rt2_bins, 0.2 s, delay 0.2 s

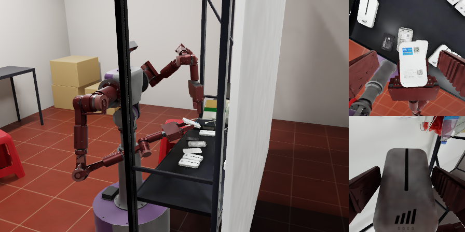R 457 -75 149, 79 56 25, -57 82 -2, 63. L 488 -41 239, 8 5 -100, 53 -85 0, 73. Camera 938 -1681 816, -32 88 -34, 94 34 0

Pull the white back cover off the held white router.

0 128 128 128 128 128 128 196 127 128 127 128 128 127 51
